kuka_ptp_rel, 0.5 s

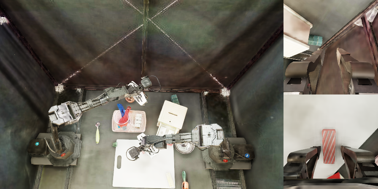R joints -3 26 7 0 56 -36, 18 -36 20, 1 -1 -100, 83 56 1, 41. L joints 32 19 -4 0 36 -1, 309 -13 174, 33 -52 -79, 84 54 0, 20. Camera -219 11 1253, 44 0 -90, 2 -100 2

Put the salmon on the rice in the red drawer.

R: PTP_REL {A1 0.03, A2 -0.13, A3 0.24, A4 0.12, A5 -0.30, A6 0.05}
R: GRIP(11.9)
L: GRIP(20.4)
